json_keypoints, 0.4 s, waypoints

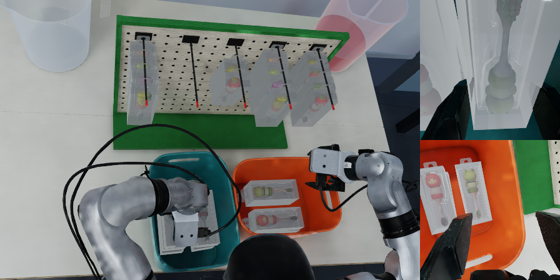R 285 -217 207, 29 36 -89, 96 -13 26, 60. L 229 70 82, 9 7 -99, -5 100 7, 49. Camera 8 211 978, 39 -24 -89, -7 -97 23
{"right": {"points": [250.2, -260.4, 313.4, 246.7, -211.5, 196.8, 323.1, -221.8, 217.5]}, "left": {"points": [218.2, 61.4, 201.3, 227.6, 104.3, 84.5, 231.1, 35.6, 79.9]}}

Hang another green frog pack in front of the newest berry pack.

{"right": {"points": [250.3, -260.3, 313.4, 246.9, -211.5, 196.8, 323.1, -221.7, 217.5]}, "left": {"points": [208.0, 63.0, 325.3, 242.7, 70.6, 209.9, 241.1, 43.7, 210.8]}}
